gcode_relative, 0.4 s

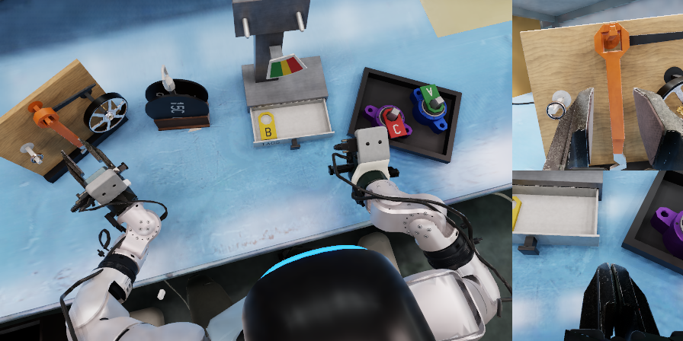R 260 -187 77, 77 -5 -64, -7 -100 1, 0. L 350 297 141, 82 48 31, 53 -84 -10, 28. Camera 80 40 720, 27 -6 -96, -23 -97 0

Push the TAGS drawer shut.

T1 G91 G1 X8.0 Y42.2 Z-18.7 A-0.1 B-2.4 C-0.6 S0.0
T2 G91 G1 X0.0 Y0.0 Z0.0 A0.0 B0.0 C0.0 S28.5
